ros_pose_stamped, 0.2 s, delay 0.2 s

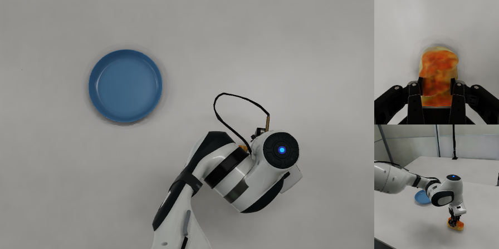R 522 -345 24, 1 0 -100, -100 4 -1, 42. Camera 464 -177 1195, 11 1 -99, 8 -100 0
pose: {position: {x: 0.5215, y: -0.3452, z: 0.0240}, orientation: {x: -0.694, y: 0.720, z: -0.004, w: 0.001}}
gripper: {position: 0.0422}

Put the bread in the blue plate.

pose: {position: {x: 0.5246, y: -0.3437, z: 0.0464}, orientation: {x: -0.695, y: 0.719, z: 0.000, w: 0.002}}
gripper: {position: 0.0021}
